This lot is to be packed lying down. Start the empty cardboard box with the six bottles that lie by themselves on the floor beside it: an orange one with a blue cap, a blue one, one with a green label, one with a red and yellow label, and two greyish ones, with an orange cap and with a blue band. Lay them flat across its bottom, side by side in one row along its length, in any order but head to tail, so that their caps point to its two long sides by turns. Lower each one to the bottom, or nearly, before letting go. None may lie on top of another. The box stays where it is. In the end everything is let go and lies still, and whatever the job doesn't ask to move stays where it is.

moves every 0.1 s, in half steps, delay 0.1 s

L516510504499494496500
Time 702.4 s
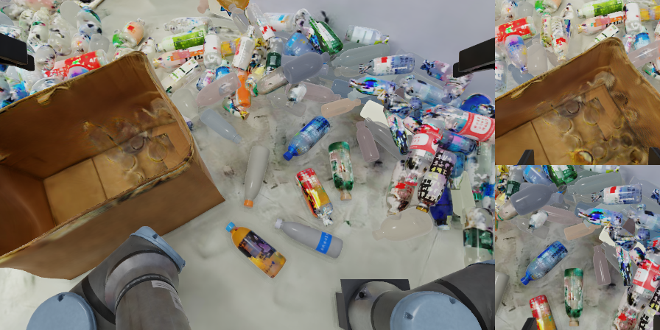C567 R590584328499590543600500502088 L409581328501589545600499500088

L528518509499488493500
L559538517496474487500
L585554526493464482500
L612572533490452476500
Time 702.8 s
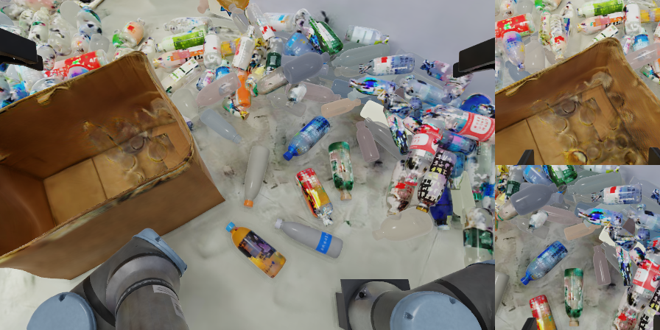C567 R590584328499590543600500502088 L413583329501589545600496505088

L631584539489444472500
L644594543487438470500
L653598543487434467500
L660602545486432469500
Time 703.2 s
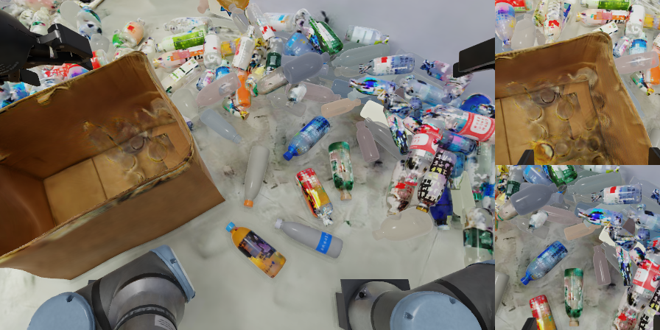C567 R590584328499590543600500502088 L427592334502591541595486527088

L664606546486430469500
L667610546486428469500
L669612546485426470500
L674616547485424470500
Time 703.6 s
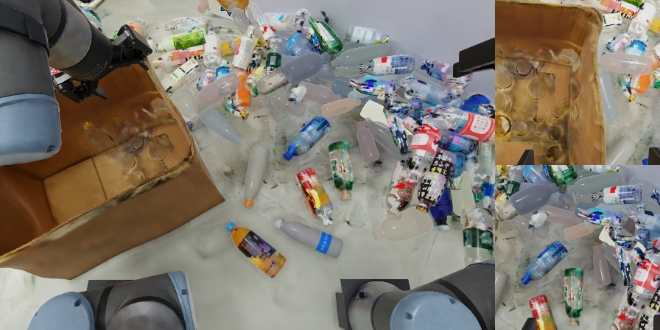C567 R590584328499590543600500502088 L446604339503593536581476554088

L674618547485424470500
L677620547483422472500
L678622549483422472500
L679622550483420474500
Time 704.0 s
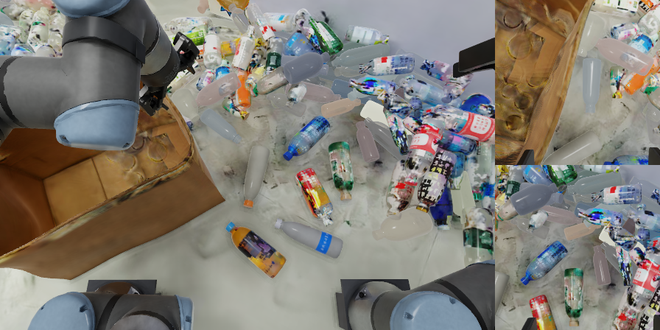C567 R590584328499590543600500502088 L467619345504595531556472578088

L681626549483420474500
L681628549482420476500
L681632549482420476500
L681634549482420479500
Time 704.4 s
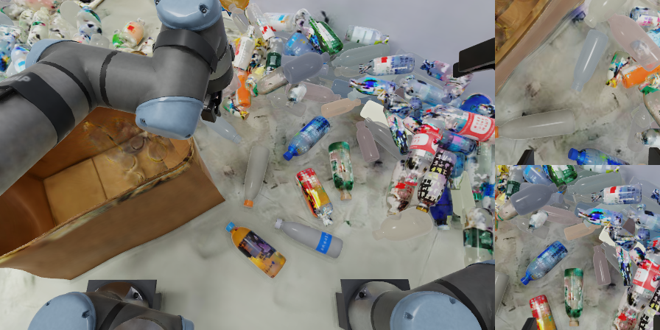C567 R590584328499590543600500502088 L488633351506597525524474594088

L681636549480420480500
L679640550482418482500
L679642550480418483500
L678646549480420483500
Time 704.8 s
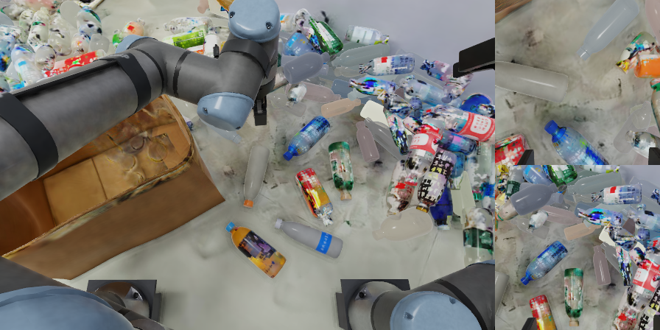C567 R590584328499590543600500502088 L510649357506598519489481598088

L675650549482420484500
L671658547480424486500
L667666546482426487500
L653676543483434489500
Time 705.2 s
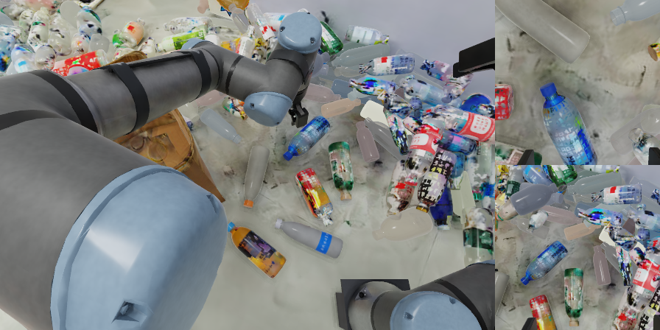C567 R590584328499590543600500502088 L531667364507599514457491590088

L638682540486442491500
L609674533489456494500
L583664527490466496500
L555634519494478497500
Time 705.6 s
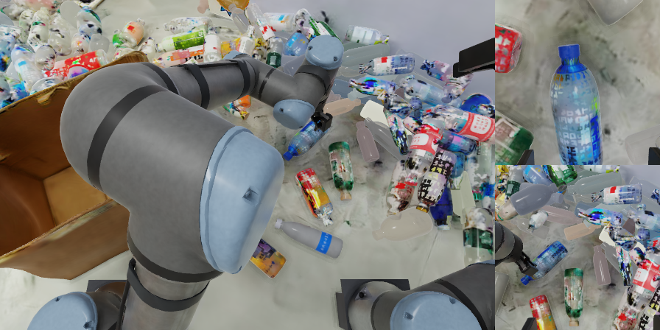C567 R590584328499590543600500502088 L547688369508599509436498576088

L535608513496488499500
L521572507499494499500
L513544504
L507524501
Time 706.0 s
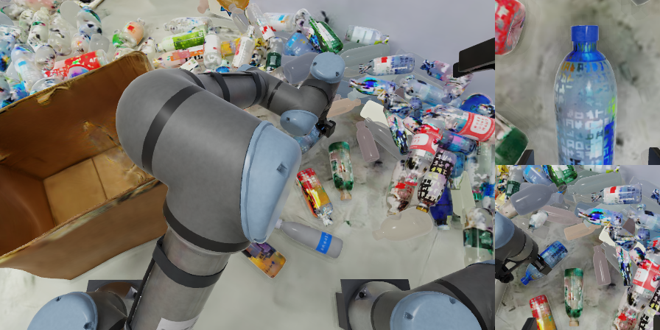C567 R590584328499590543600500502088 L552702370508599508430500572088

L504512501
L504506501
L503504500
hold
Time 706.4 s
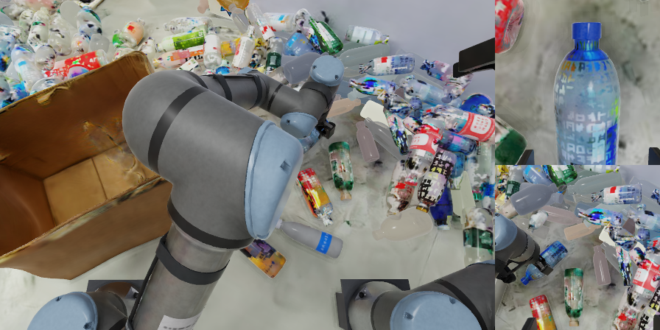C567 R590584328499590543600500502088 L553704371509599508430500572088

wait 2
L503510503
L504520504
L508538509
L511554511
L515570513
L515582513
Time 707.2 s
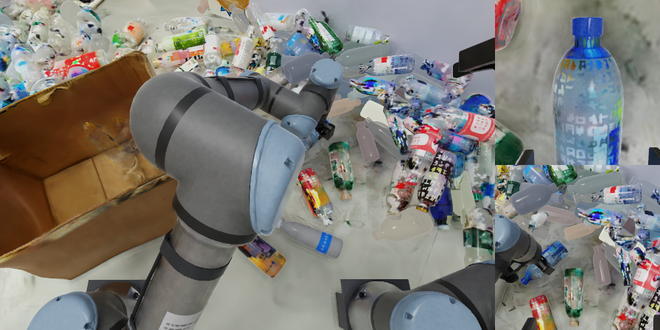C567 R590584328499590543600500502088 L554708371509599508430500572088

L514586511
L511586511
L510576510
L507566507
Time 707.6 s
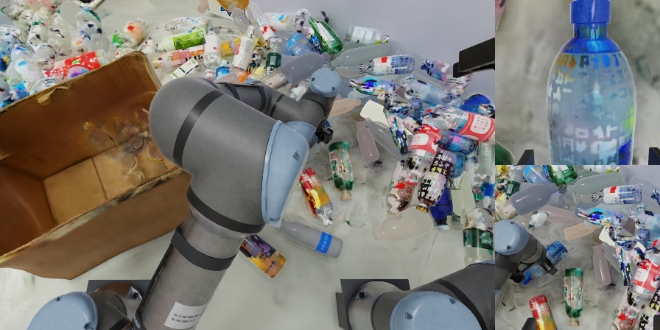C567 R590584328499590543600500502088 L555718373509599508430500572088

L506552506
L504540504
L503524503500500500460
L503512503500500500460
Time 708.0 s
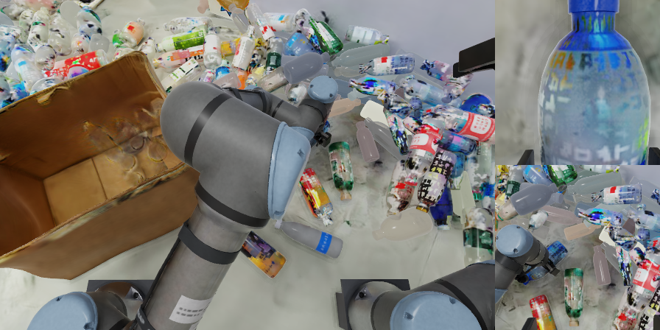C567 R590584328499590543600500502088 L556725373509599508430500572088

L501504501500500500460
hold
L501500501500500500460
L500500500500500500460
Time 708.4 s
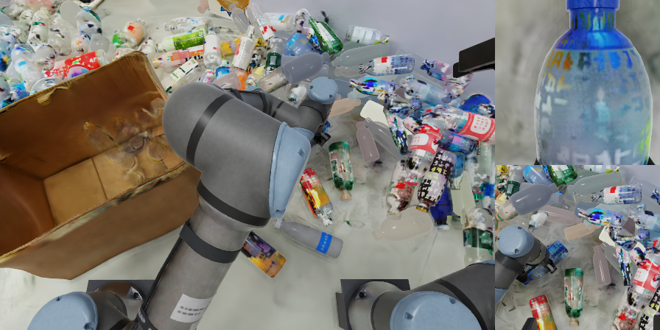C567 R590584328499590543600500502088 L556726374509599508430500572066

L500500500500500500460
L499486499500500500460
L499470499
L496438499
L493410499499502501490
